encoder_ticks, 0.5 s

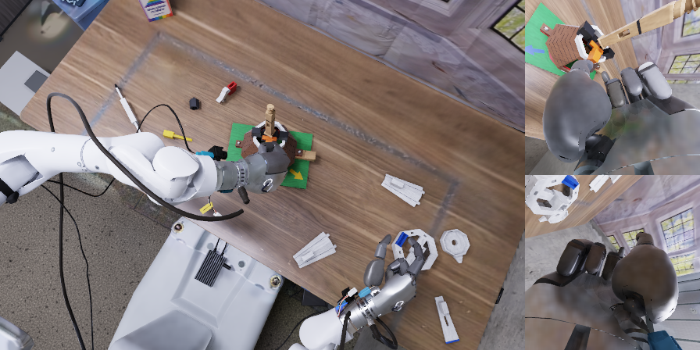R joints -86 -14 8 -107 -23 7 -37, 490 -397 177, 94 25 -25, -32 91 -28, 36, tips -38 -144 238, -36 -188 239, -13 -152 139, 9 -147 136, 26 -157 126. L joints 9 37 58 -123 73 -34 -50, 514 -38 206, 66 25 -71, 36 -93 0, 25, tips -35 141 237, -34 174 237, -12 143 142, 9 141 144, 23 151 131. Camera 318 -134 956, 20 11 -97, 48 -88 0
1074,1884,2134,829,1788,2128,1631,36,-38,-144,238,-36,-188,239,-13,-152,139,9,-147,136,26,-157,126,2151,2464,2710,653,2882,1666,1482,25,-35,141,237,-34,174,237,-12,143,142,9,141,144,23,151,131

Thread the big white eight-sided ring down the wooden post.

1097,1989,2135,697,1789,1791,1679,42,-39,-143,238,-37,-191,240,-13,-152,139,9,-147,136,26,-157,126,2151,2464,2710,653,2882,1666,1482,28,-35,142,237,-34,173,236,-12,144,142,9,141,144,23,151,131
